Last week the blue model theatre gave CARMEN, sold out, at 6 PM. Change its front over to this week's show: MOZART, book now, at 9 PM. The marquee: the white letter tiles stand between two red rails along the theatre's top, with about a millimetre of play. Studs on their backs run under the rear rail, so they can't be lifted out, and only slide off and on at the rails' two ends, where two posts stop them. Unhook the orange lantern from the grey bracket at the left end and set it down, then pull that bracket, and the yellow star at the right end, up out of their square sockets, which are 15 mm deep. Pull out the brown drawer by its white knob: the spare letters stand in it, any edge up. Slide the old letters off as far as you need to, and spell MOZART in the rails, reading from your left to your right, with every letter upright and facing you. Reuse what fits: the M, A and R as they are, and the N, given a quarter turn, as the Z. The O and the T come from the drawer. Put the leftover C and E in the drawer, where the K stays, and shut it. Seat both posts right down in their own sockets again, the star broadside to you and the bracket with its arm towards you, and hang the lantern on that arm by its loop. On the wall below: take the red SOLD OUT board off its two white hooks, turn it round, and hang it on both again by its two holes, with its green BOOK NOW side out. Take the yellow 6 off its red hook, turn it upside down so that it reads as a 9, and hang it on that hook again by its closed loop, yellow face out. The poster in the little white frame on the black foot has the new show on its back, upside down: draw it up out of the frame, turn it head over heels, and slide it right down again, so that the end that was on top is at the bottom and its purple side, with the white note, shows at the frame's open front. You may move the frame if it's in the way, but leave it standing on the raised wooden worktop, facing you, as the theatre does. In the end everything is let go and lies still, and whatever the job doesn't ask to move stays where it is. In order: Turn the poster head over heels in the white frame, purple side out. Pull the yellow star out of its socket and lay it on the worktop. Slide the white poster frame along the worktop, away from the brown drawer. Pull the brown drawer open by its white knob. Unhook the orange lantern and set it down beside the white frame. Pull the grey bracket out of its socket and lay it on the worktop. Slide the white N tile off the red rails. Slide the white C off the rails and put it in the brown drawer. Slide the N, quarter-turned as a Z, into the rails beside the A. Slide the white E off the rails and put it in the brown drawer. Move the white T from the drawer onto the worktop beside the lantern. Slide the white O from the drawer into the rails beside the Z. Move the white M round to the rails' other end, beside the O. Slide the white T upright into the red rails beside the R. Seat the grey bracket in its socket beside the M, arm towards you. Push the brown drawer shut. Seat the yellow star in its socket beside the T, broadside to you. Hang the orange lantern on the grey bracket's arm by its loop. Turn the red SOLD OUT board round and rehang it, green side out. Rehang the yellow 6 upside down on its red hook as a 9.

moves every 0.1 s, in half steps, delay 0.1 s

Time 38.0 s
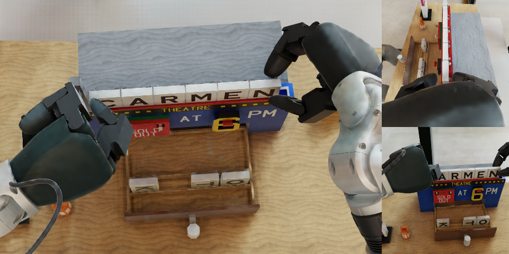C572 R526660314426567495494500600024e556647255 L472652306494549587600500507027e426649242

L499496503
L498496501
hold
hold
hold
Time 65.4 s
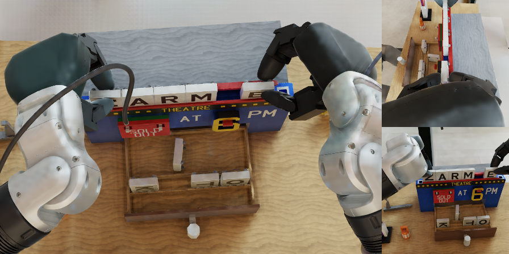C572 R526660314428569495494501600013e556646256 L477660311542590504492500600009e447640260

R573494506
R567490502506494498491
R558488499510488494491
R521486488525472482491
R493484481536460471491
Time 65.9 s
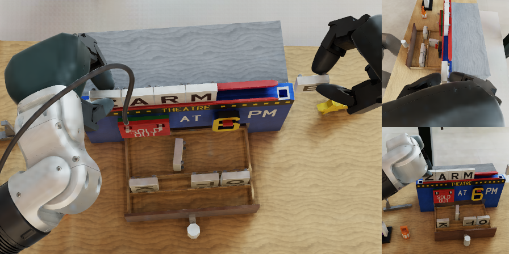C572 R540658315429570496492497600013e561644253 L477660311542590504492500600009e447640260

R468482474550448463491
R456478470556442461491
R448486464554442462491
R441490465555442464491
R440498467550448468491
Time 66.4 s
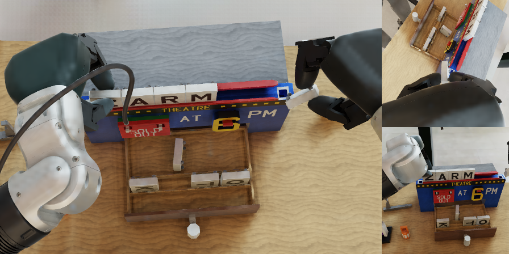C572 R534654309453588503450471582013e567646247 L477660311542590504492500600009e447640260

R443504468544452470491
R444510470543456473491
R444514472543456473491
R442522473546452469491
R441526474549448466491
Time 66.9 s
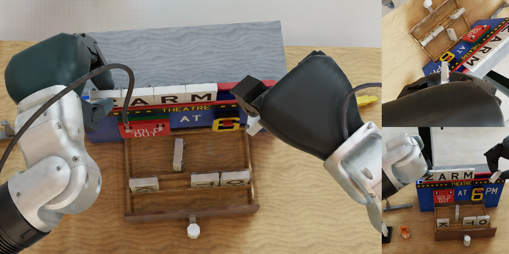C572 R521655303470593521419463545013e568648245 L477660311542590504492500600009e447640260

R439538476554444462491
R443544479558442461491
R454550486557442459491
R465554492556444457491
R483556500543458466491
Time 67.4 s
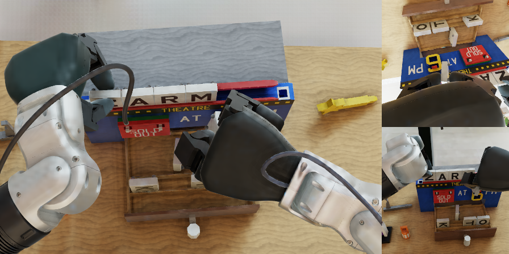C572 R509662299481584550402482494013e566650247 L477660311542590504492500600009e447640260

R494558507530470473491
R502564510511488489491
R502576510497500499491
R504572509493504505491
R502562510496504506491
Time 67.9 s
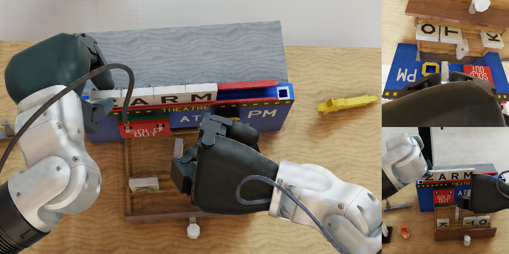C572 R508674300484578561403499476013e564653248 L477660311542590504492500600009e447640260

R503550507
R500542506
R502536506
R500534504
R501526502
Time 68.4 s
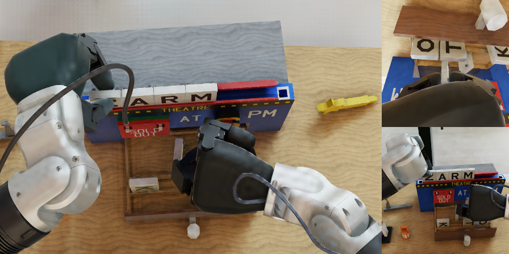C572 R508684302484578561403498477013e562658248 L477660311542590504492500600009e447640260

R500514500
R501508497
R499506496
R499504496
R499504496
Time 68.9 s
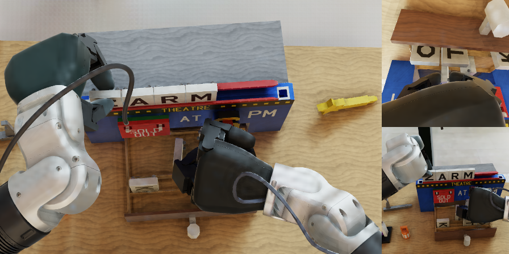C572 R508687303484578561403498478013e561659248 L477660311542590504492500600009e447640260

R499502496
hold
hold
hold
hold
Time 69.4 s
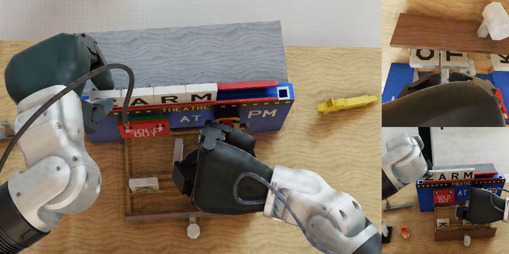C572 R508687302484578560403496478013e561659247 L477660311542590504492500600009e447640260

R500500500500500500514
R500500500500500500514
R500500500500500500511
R500500500500500500507
R500500500500500500506
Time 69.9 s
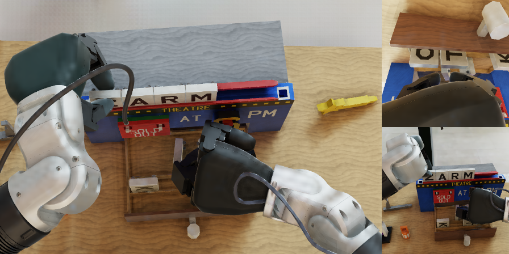C572 R508687302483578560403496478016e561659247 L477660311542590504492500600009e447640260

R500500500500500500505
R500500500500500500505
R500482500
R501466497
R501434491
R501412487498502501500
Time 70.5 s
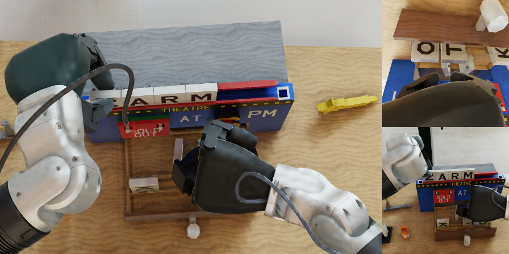C572 R508684302483578560402496478017e562658247 L477660311542590504492500600009e447640260

R499422485487516511500
R499446485474532523500
R500472489462550534500
R509482495453564540500
R511488496449568541500
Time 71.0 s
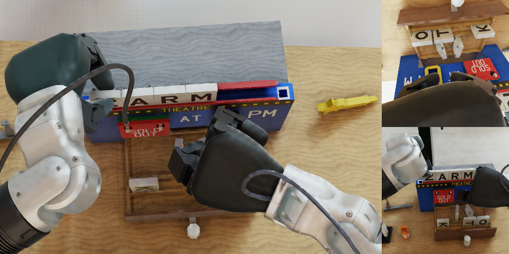C572 R509672299484584553401484495017e565655246 L477660311542590504492500600009e447640260

R513490495451566540500
R517496494452564538500
R518500491454562537500
R520506490455560534500
R520510490455560533500
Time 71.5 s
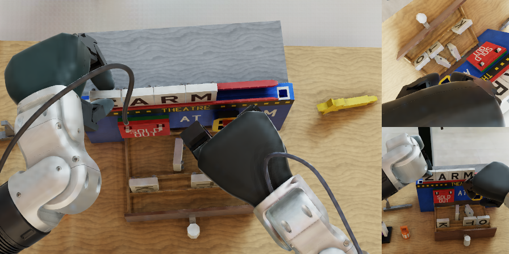C572 R511671297477593528421466550018e562663244 L477660311542590504492500600009e447640260

R522514489457560532500
R521518488457560532500
R523522487458560529500
R520524486458560529500
R518524486464552524500e471520503
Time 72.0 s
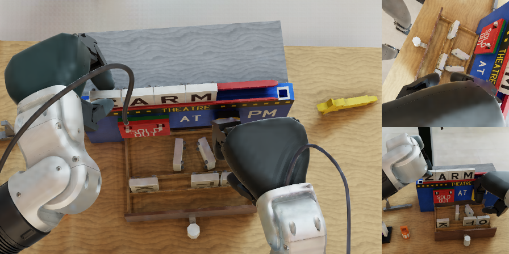C572 R514675294458591506464478591018e556669244 L477660311542590504492500600009e447640260

R515522488472544522500e475516501
R512516493482532514500
R509512496488522507500
R503508497494510502500
hold
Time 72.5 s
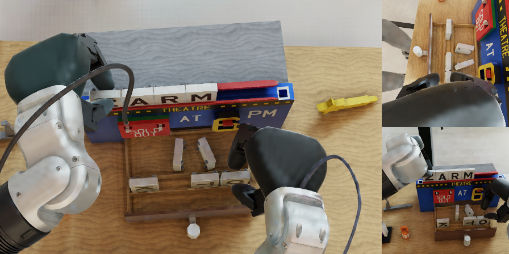C572 R517679292446584502492493599018e552672244 L477660311542590504492500600009e447640260

hold
hold
hold
R498520507
R497540514
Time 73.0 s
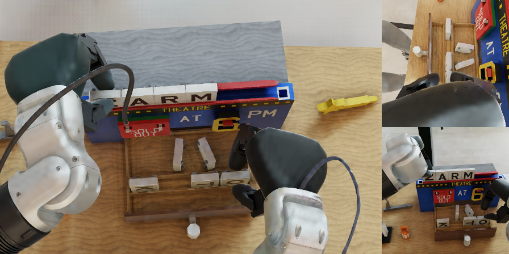C572 R517680292447585502493493600018e551672244 L477660311542590504492500600009e447640260

R499558515
R501560513501500497500
R500538506
R499516503
hold
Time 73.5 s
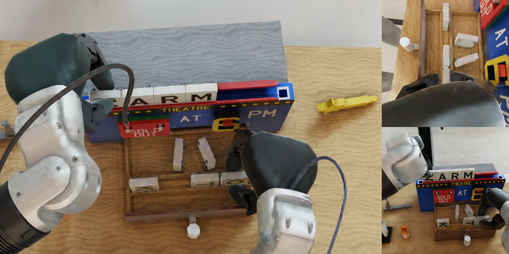C572 R517690294448585503494493600018e549676240 L477660311542590504492500600009e447640260

hold
hold
R500502500498500501481
R500502500500500500481
R500500500500500500488
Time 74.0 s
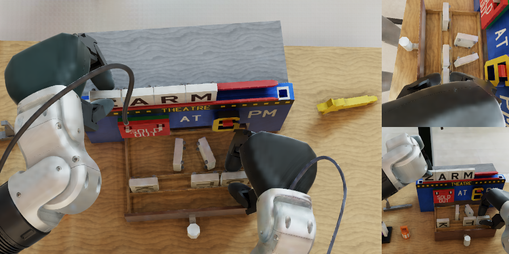C572 R517690294448585503493493600012e549676240 L477660311542590504492500600009e447640260

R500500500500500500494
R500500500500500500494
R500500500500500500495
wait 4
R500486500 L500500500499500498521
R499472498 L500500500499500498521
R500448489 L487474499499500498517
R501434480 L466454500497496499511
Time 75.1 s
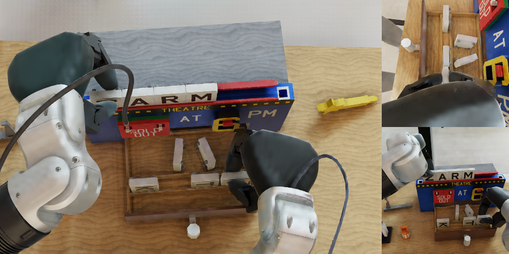C572 R517687294448585502493494600009e550675241 L478658311544590503494499600015e446639260

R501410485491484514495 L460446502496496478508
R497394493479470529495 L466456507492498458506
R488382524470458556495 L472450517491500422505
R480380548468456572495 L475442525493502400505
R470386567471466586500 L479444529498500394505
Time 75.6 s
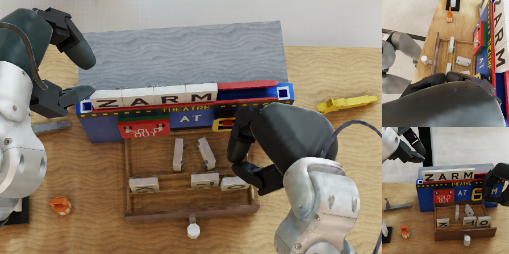C572 R516669293437577488480499598000e553666249 L474647312562578501496502600020e443636258

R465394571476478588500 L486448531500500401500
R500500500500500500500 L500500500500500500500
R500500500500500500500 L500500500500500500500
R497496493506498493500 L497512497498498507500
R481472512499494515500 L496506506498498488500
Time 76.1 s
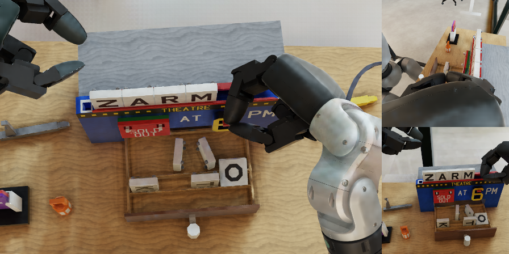C572 R513656302418550471468502595000e548660255 L473639315590545500499503600021e442639258

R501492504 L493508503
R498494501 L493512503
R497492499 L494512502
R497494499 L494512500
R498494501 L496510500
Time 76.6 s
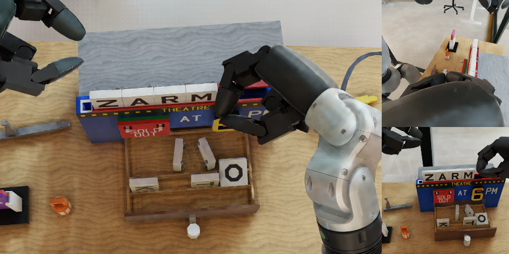C572 R511655302417546470467501594000e546659256 L473638316591542500499503600021e443640258

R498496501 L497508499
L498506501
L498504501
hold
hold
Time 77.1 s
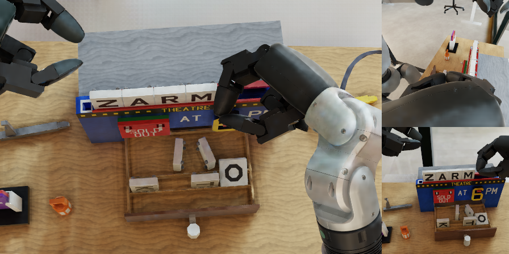C572 R511654302417546470466501594000e547659256 L472640316591542500498504600021e443640259

hold
R506504498510494492540 L521500492501494508500
R510508494522490485540 L540500482502488516500
R519516488540480472539 L583518449500492549500
R523524487553474465526 L611536421495496575500
R527528485561468459518 L582540434497500565500
R526530484565464458512 L533540464496498540500
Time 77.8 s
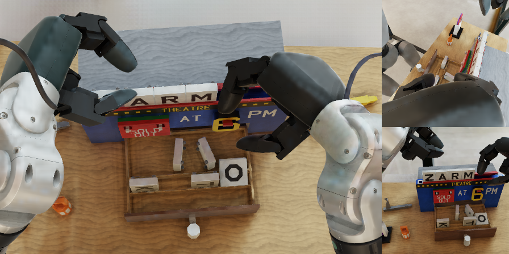C572 R515657301429566475455486588033e551661253 L488642306575566501496503600021e447638261

R529534480576458452509 L506534483497498520500
R533538479582454447507 L513526484498500516500
R536540476585450443506 L528542472496502523500
R537540475583448442505 L538560466494502530500
R537534473573450446505 L541576461493502533500
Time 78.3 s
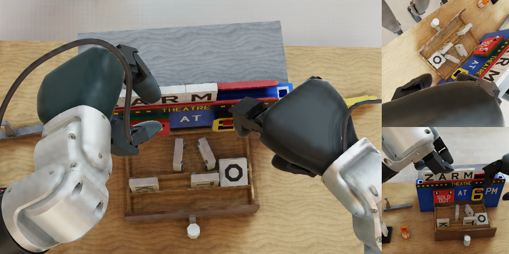C572 R523665297464593505423467554039e561665243 L492650301559580502495501600021e451633261

R537532473564452450500 L537582462495502532500
R539524474557454452500 L533582468498498529500
R543522473553454454500 L528582472502496527500
R542514475542458460500 L527590477503492525500
R540510476534464465500 L528594478505490524500e543532505
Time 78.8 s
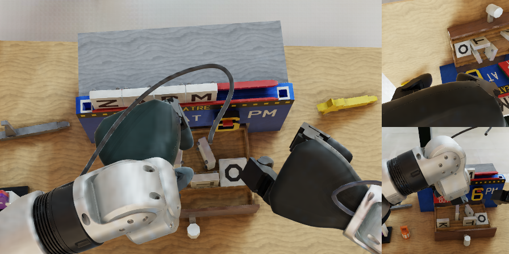C572 R531671292491591541401486509039e570662234 L500667294539592502496500600021e459636264

R528504485521476477500 L520574486504492516500e534524504
R520502490509488486500 L510550494504492511500
R511500496504496494500 L502522499502492506500
R510500498 L502510499
R507498502
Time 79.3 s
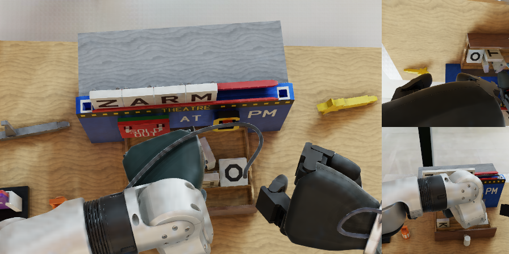C572 R535672289496586551400501492039e572660232 L504680291530595505493497600021e465640264

R509500501
R509500501 L504498499
R509500501 L504496499
R507500502 L504496499
R504500500 L501498497
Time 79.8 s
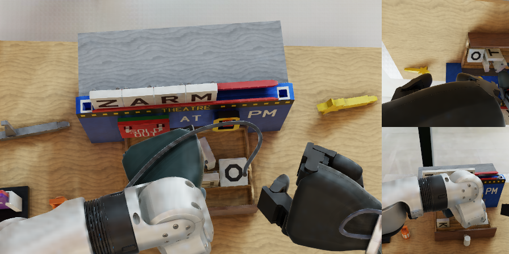C572 R535672289496586552400501492039e572660231 L504680292529595505493497600021e465640264

hold
hold
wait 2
L499510503502500499500
L500518506
L502530510
